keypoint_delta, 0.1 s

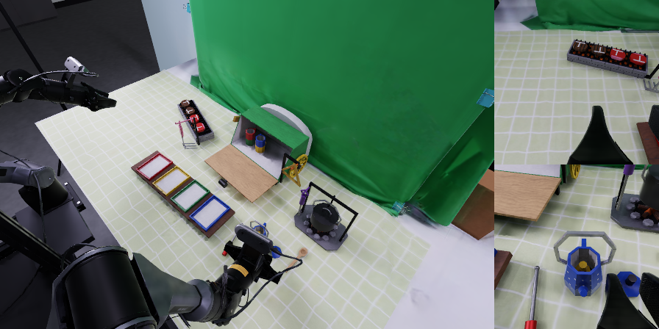R 47 634 279, 45 54 71, 84 0 -53, 23. L -430 478 688, 58 58 57, 70 0 -71, 45. Camera 698, 0 75 66, 100 0 0

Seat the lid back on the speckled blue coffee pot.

R506514491497499502505498497 L500500500497501503503500496
